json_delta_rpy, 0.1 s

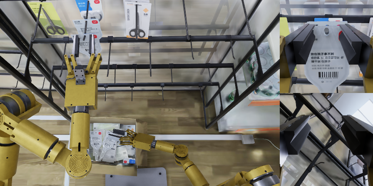R 326 99 600, 31 93 -20, -61 36 71, 44. L 496 110 1253, 100 0 -3, 0 -100 0, 35. Camera 68 -50 1909, 35 -1 -94, -5 -100 -1

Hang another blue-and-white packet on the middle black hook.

{"right": {"grip": 0.50}, "left": {"position": {"x": 4.0, "y": 0.2, "z": -0.4}}}
